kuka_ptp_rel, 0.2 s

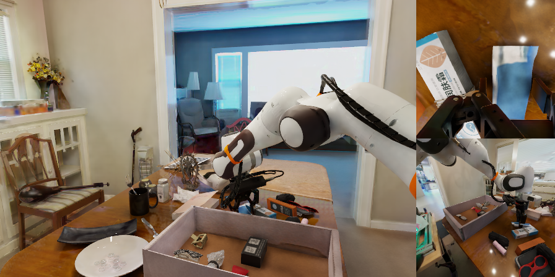R joints -25 56 -16 -74 2 128 14, 573 -462 15, -15 -13 -98, 75 63 -20, 57. Camera 197 548 539, 47 -86 -19, -88 -48 -1

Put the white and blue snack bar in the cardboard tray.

PTP_REL {A1 -0.16, A2 0.03, A3 0.21, A4 0.15, A5 -0.18, A6 -0.12, A7 0.09}
GRIP(56.5)
